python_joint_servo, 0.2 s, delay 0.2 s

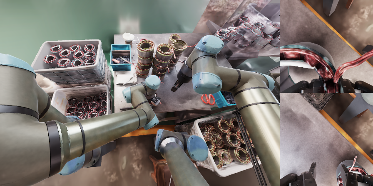R joints 75 -114 122 -99 -90 -60, 341 -266 984, 0 -1 -100, -71 70 -1, 48. L joints 23 -76 118 -130 -90 -110, 312 -87 796, -2 3 -100, -69 72 3, 23. Camera 73 7 1496, 42 -8 -90, -7 -100 5
right.servo_j([1.303, -1.994, 2.124, -1.720, -1.578, -1.048])
right.gripper.move(0.048)
left.servo_j([0.398, -1.328, 2.051, -2.275, -1.573, -1.927])
left.gripper.move(0.023)

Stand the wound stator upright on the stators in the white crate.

right.gripper.move(0.049)
left.servo_j([0.442, -1.448, 2.059, -2.179, -1.572, -1.883])
left.gripper.move(0.000)
